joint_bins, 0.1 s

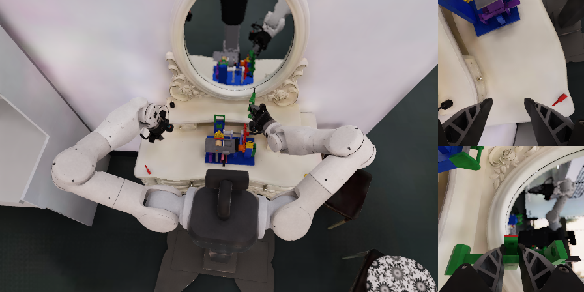R joints 44 -52 -73 -117 38 8 -36, 537 -110 253, 83 48 -29, 31 4 95, 14. L joints -75 -32 78 -114 -31 9 -60, 388 290 231, 19 -10 -98, -94 28 -22, 43. Camera -199 12 1242, 47 2 -88, 6 -100 1

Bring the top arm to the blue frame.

120 122 140 126 120 133 116 0 128 128 128 128 128 128 128 133
